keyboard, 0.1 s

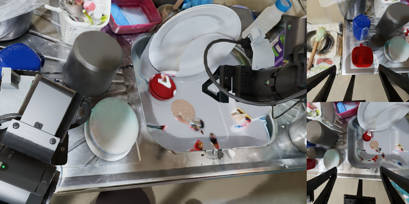R 376 498 385, -20 90 39, 97 12 23, 98. L -6 532 230, -12 81 57, 98 0 20, 98. Camera 695, 34 79 50, 92 -40 0

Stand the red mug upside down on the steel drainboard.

R> d1 w1 L> a24 r11 w9 q1 l2
